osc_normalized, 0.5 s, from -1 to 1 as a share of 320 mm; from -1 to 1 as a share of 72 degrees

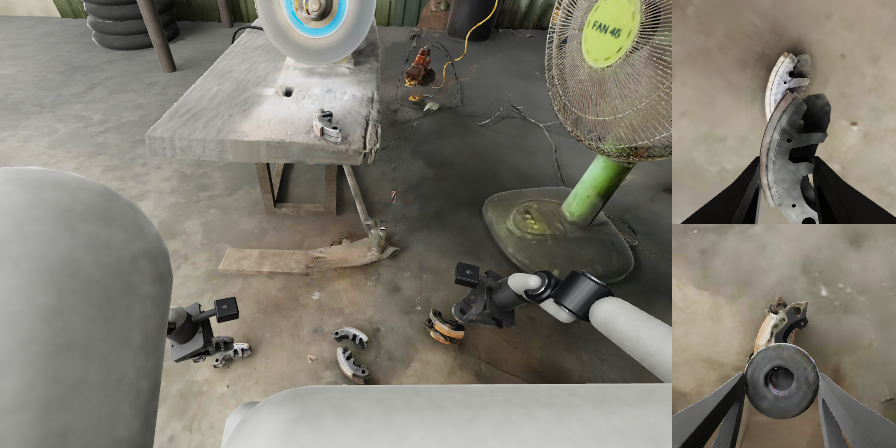R 428 -229 125, 16 44 -88, 95 -30 2, 46. L 374 330 78, 9 -24 -97, -93 -37 1, 32. Base. Camera 64 61 775, 69 -1 -72, -1 -100 0

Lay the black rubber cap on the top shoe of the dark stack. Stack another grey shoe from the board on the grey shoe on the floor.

[-0.005, -0.004, -0.004, 0.001, 0.004, 0.000, 0.98, 0.008, 0.000, 0.004, -0.001, -0.005, -0.002, 1.00, 0.000, 0.000, 0.000]
